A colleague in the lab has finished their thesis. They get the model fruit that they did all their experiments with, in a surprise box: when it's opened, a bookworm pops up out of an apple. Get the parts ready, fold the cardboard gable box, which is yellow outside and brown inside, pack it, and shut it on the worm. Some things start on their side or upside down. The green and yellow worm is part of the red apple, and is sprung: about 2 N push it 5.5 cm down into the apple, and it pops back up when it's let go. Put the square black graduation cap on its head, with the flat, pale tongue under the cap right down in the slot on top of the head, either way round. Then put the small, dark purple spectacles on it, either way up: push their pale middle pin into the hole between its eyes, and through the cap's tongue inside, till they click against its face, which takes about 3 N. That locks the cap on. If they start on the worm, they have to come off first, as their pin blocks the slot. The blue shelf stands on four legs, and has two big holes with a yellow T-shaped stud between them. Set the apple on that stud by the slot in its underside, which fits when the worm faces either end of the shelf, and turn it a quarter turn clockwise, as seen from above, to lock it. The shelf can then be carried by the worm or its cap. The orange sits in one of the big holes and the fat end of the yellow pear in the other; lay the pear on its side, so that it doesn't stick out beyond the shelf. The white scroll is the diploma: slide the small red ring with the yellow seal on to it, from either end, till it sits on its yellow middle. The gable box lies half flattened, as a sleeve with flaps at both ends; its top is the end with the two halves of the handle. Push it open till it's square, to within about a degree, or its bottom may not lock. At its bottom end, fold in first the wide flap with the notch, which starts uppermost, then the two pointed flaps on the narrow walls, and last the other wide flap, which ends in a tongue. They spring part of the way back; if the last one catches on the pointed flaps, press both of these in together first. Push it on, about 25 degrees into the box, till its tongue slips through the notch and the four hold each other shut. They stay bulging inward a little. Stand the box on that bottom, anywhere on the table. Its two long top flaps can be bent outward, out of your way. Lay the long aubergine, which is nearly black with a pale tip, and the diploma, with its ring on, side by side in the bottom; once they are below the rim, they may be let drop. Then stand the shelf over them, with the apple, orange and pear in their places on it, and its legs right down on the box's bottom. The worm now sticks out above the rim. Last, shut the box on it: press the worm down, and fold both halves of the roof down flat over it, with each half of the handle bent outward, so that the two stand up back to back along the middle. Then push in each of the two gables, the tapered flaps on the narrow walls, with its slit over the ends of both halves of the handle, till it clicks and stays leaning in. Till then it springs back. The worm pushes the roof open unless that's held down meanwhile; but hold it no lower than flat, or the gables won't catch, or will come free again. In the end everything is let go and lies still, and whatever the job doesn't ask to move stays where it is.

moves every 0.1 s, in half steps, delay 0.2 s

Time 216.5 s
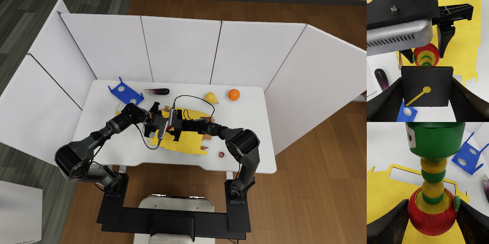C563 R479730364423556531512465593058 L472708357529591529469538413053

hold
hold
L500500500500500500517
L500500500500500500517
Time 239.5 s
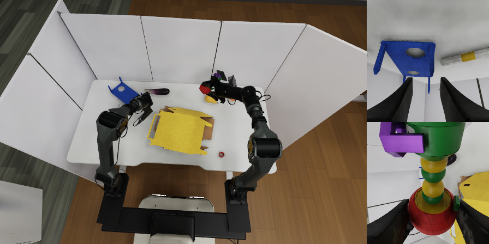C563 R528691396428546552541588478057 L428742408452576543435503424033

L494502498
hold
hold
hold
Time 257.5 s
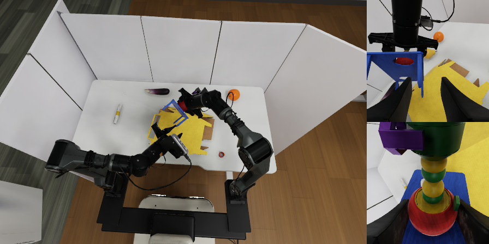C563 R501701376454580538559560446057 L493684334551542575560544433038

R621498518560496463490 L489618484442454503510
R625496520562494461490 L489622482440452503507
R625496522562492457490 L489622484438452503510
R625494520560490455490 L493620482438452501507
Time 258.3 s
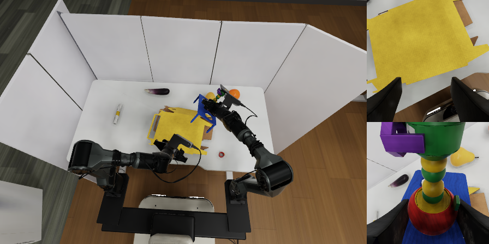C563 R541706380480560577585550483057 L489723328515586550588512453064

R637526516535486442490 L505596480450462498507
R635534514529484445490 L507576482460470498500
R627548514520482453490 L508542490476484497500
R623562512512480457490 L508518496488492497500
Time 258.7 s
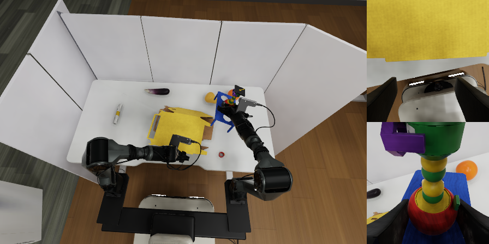C563 R568711383494547588597522495057 L488741325504597524597502475074

R619568512508476468490 L506502498494498496500
R617570510507474474490 L506500500
R615568511509468480490 L504500500
R617562514515466483490 L504498500
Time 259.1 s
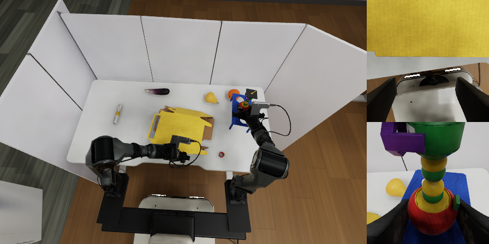C563 R587722385494545589600507504057 L489743324505598521597500477074

R599560511518466489490
R578562508516468493490
R540558504512478497490
R514556501506486498490
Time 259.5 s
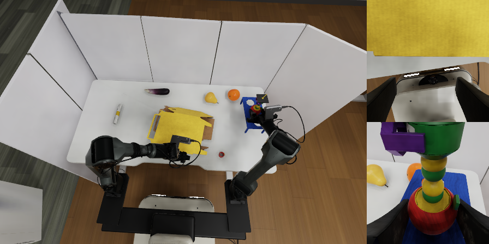C563 R606734387482539590598500520057 L489743324505598520597500477074

R498546498504492500490
R496538500
R498524502
R500514502
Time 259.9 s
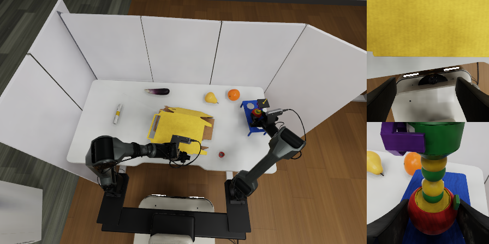C563 R608743387476538589597500526057 L489743324505598520597499477074

R502506502
R500506500
R500506498
R500506498
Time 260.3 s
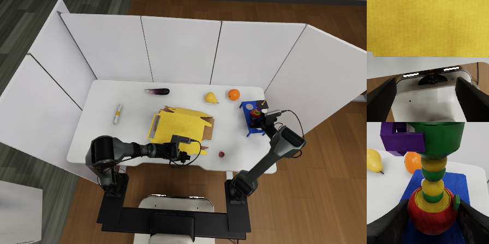C563 R608744388476536590596499527057 L489743324505598520597499477074

R500506498
R500506498
R500506498
R500504498
R500504498
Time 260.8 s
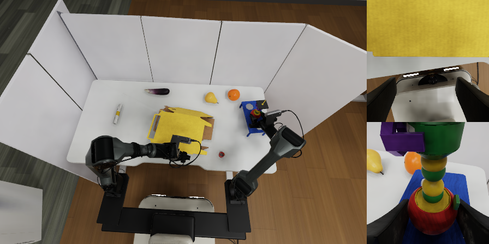C563 R608744388476536590596499526057 L489743324505598520597499477074

R500504498
R500504498
R500504498
R500504498
R500504498
R500504498
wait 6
R500502498498500500523
R500502498500500500523
R500502500500500500515
hold
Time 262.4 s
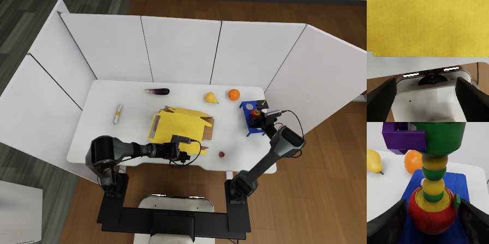C563 R608745387476536590597500526078 L489743324505598520597499477074

R500496502
R500496502
R500496502
R505486482
R510476461
R507460434498504500500
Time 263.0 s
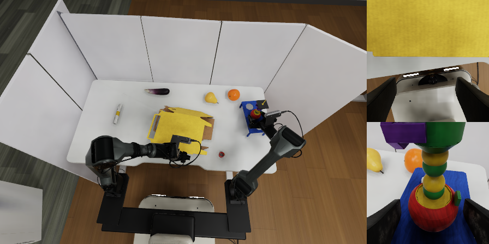C563 R608745387476536590597500526079 L489743324505598520597499477074

R498448416498504500500
R459458436484524509500
R424474462473542515500
R397490485463554524500
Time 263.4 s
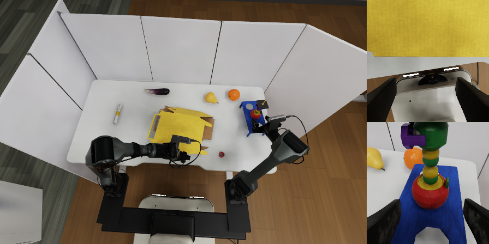C563 R609739375482539590598501520079 L489743324505598520597499477074

R396498493461558528500
R396500493464558538505
R395502491464556546505
R397502489465556556505
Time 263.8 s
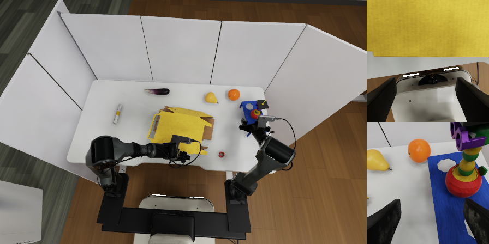C563 R590738374500557582599514490081 L489743324505598520597499477074

R399502489465554562500
R408500494465554564500
R414498496465552564500
R420502496463550564500
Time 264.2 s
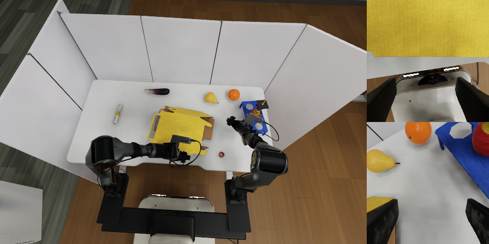C563 R573739372503574567583536457086 L489743324505598520597499477074

R422506496461546564500
R426514496457544564500
R428520495455542562500
R436526493453542560500
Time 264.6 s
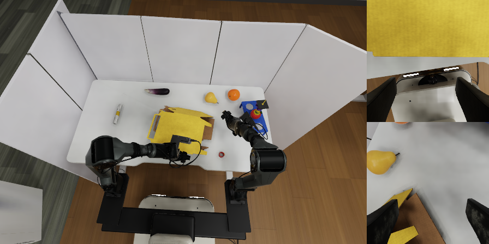C563 R562740372492586551550548428086 L489743324505598520597499477074

R440528493453542560500
R446532495451542558500
R452532496451544558500
R456532496449542558500
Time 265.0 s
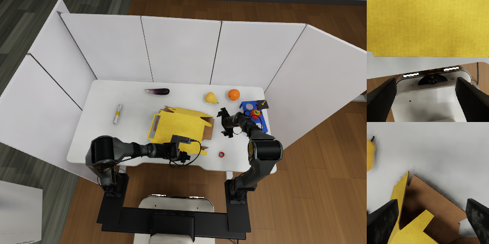C563 R552745372473591532517537409086 L489743324505598520597499477074

R458530496449542560500
R464522496456534550500
R468516498466528542500
R480506499479518525500
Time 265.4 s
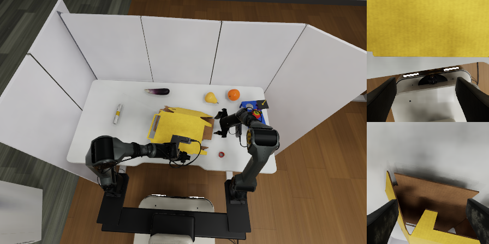C563 R547751372452586517486512402086 L489743324505598520597499477074

R488500499489508515500
R494494500496502506500
R496494500
R496496500
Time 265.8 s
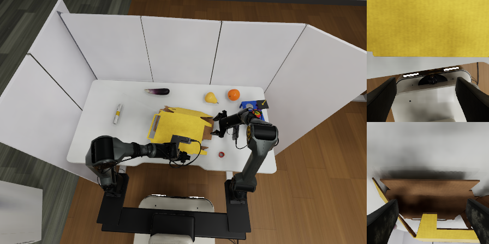C563 R545752371445582514479502402086 L489743324505598520597499477074

R496496500
R496496500
hold
hold
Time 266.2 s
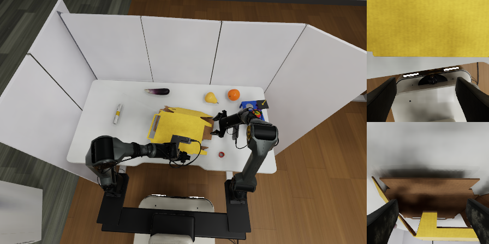C563 R545752371444582514479502402086 L489743324505598520597499477074

hold
hold
R486522503 L502516506
R472544503 L503530512
R472556505500502500500 L505544518
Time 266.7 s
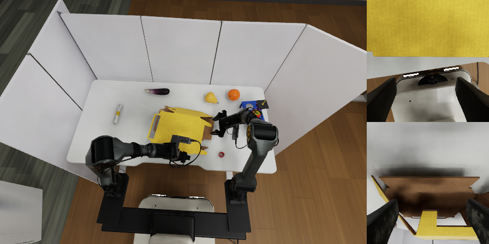C563 R544752371443581513478501402086 L489743325506598520597499477074

R476560503 L501550518
R488550501 L497538512
R496542498 L494524506
R500536496 L492512502
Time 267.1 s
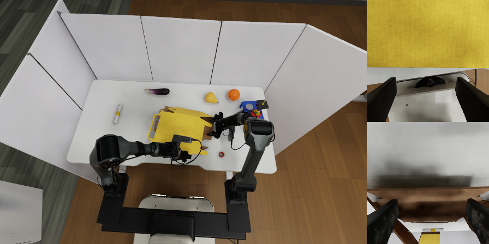C563 R540760373442581513477499403086 L491748327507598519597498478074

R502534496 L490510500
R502526494 L495502518502504504500
R502516494 L498494536
R502516492 L502482546
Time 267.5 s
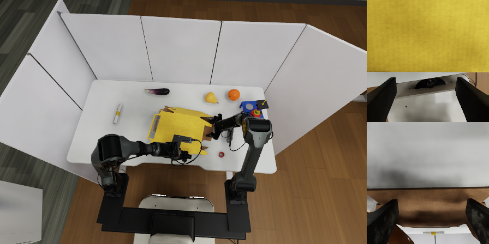C563 R540764373442580514476500403086 L491749328507598519597498477074

R504516492500498494500 L508472548
R504516490500498494500 L510468548
R504516490500496494500 L510468550
R504516490500496494500 L513472553
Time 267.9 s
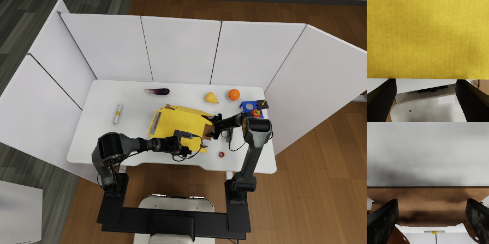C563 R540764373442580515475500403086 L492746335506598520597500475074

R503516488500496494500 L513474555
R504516490500496494500 L513480557
R503516488500496494500 L513486557
R501516488500496494500 L511490558
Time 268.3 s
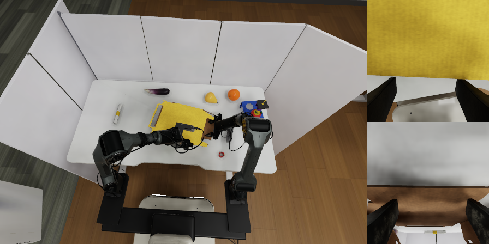C563 R539764374442580515475500403086 L495742344506598520597499475074

R501516488500496494500 L511494558
R501516488500496494500 L506496538
R501514488500496494500 L503498520
R503514488500494494500 L500500506
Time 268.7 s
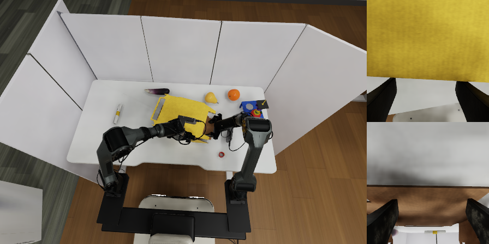C563 R539764374442580515475500403086 L496741352506598520597499475074

R503516488500494494500
R501516488500496494500
R503514488500496494500
R503516488500496494500
R503514488500496494500
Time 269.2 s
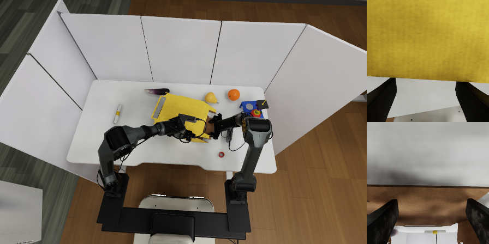C563 R539764374442580515475500403086 L496741352506598520597499475074

R503514488500494494500
R501514488500494494500
R503516488500496494500
R511494485500496494500 L491492482
R517474483500496494500 L486484463
R517428483500496494500 L449486446488480491500
R512382491 L419490436473462479500
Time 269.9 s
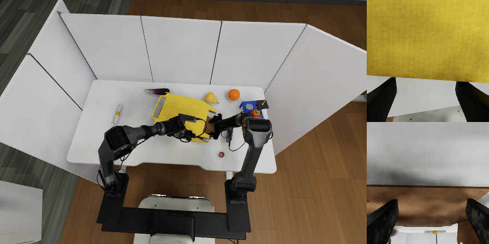C563 R540763373442581514476500403086 L496740352506598519597499477074

R494348500 L397498435461448470500
R480334507 L391502441456440462500
R445354527500498500492 L390502453456440460500
R412376540498498500491 L390502463458440460500
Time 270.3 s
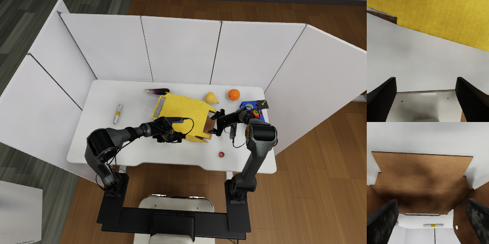C563 R541743374444581515476502403086 L480739342515599504599485504074

R383420556498498500479 L393500491458440460480
R369452566500500500483 L396498513458442460480
R377490564498500498481 L416500546458442460469
R391510559498502498488 L433502563456444460479
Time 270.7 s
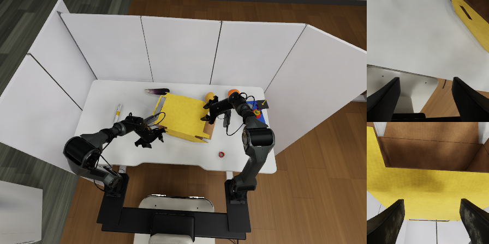C563 R523727383442580515478502403062 L461739342537592492584470546055

R434526541500502498494 L464510586454444458484
R471536523 L485514603456444458493
R495532512 L507518608456444458500
R502522510506502498500 L521522609456442458500
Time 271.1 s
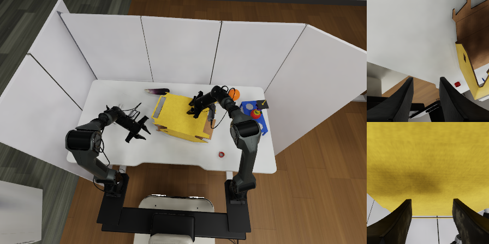C563 R509732389443581511478498402051 L451741357559580488554471579028

R500510506 L531522609454440456500
R502508504 L535522610454438456500
R504508502 L549520600458444460500
R504508500 L562518587462452466500
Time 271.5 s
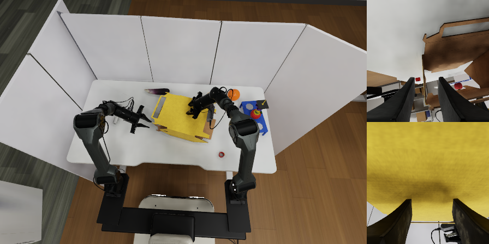C563 R509733390443581513478500402051 L454746376578563495519484597028

R504508500 L574504535475472477500
R504508500 L583492486487488487500
R504508500 L568486461496498492500
R504508500 L546486454
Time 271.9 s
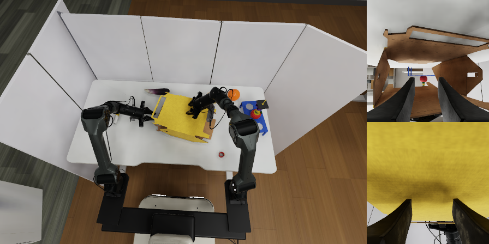C563 R509733390443581513478500403051 L463749386586551504496499600028

R504508500 L530470467
R504508500 L527456475
R504508500 L527446483
R504508500 L527442485
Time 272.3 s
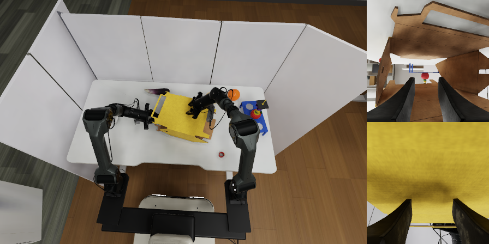C563 R509733390443581514477500403051 L467745381586550505496498600028

R502508500 L527442485
R502508498 L529440483
R502508498 L533442482
R502508498 L539444482
